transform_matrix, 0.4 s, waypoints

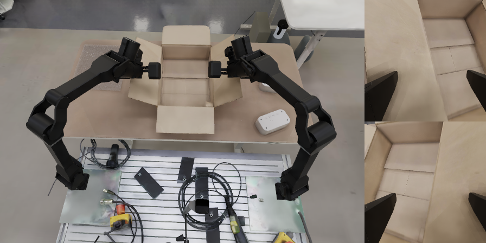R 435 -152 193, 54 35 -77, 22 -94 -27, 86. L 426 158 182, 55 -32 -77, -17 -95 27, 86. Camera -152 -21 904, 44 3 -90, 5 -100 -1
right matrix: 0.815 0.223 0.536 0.435 0.026 -0.936 0.351 -0.152 0.579 -0.272 -0.768 0.193; gripper: 0.086
left matrix: 0.815 -0.173 0.553 0.426 0.015 -0.948 -0.319 0.158 0.580 0.268 -0.770 0.182; gripper: 0.086

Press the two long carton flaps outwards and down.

right matrix: 0.814 0.225 0.536 0.435 0.029 -0.936 0.350 -0.167 0.580 -0.269 -0.769 0.173
left matrix: 0.815 -0.176 0.552 0.426 0.012 -0.947 -0.320 0.170 0.579 0.268 -0.770 0.159
